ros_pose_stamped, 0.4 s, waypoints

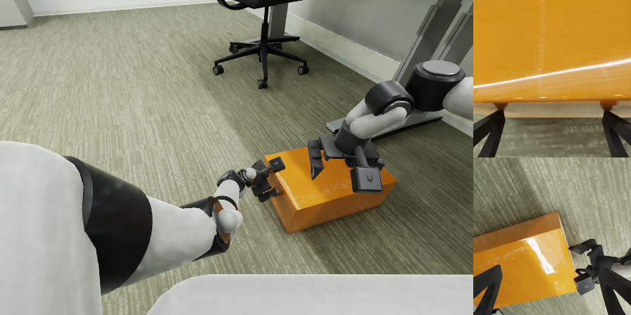R 405 -165 385, 1 2 -100, 1 100 2, 89. L 601 -79 111, 33 -65 -68, -94 -30 -17, 89. Base. Camera 63 59 776, 71 -1 -70, 0 -100 2
right_pose: {position: {x: 0.4053, y: -0.1653, z: 0.3851}, orientation: {x: 0.004, y: 1.000, z: 0.010, w: 0.007}}
right_gripper: {position: 0.0894}
left_pose: {position: {x: 0.6007, y: -0.0795, z: 0.1113}, orientation: {x: 0.720, y: -0.567, z: 0.364, w: 0.167}}
left_gripper: {position: 0.0889}
base: {forward: 0.0000, left: 0.0000, turn_left: 0.000}

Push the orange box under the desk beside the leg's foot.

right_pose: {position: {x: 0.4055, y: -0.1654, z: 0.3849}, orientation: {x: 0.004, y: 1.000, z: 0.010, w: 0.007}}
right_gripper: {position: 0.0893}
left_pose: {position: {x: 0.6007, y: -0.0794, z: 0.1113}, orientation: {x: 0.720, y: -0.567, z: 0.364, w: 0.168}}
base: {forward: 0.0183, left: 0.0065, turn_left: -0.032}
